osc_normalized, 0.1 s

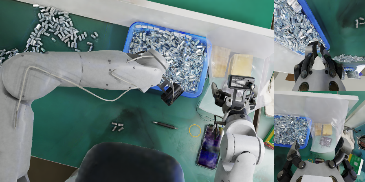R 464 -247 213, 83 11 -54, 13 -99 0, 121. L 434 27 149, 14 1 -99, -86 50 -11, 6. Camera 183 -5 1266, 18 4 -98, 24 -97 0

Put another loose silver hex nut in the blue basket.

[0.000, 0.000, 0.000, 0.000, 0.000, 0.000, -1.00, 0.054, -0.032, -0.003, -0.003, -0.013, 0.043, 1.00]
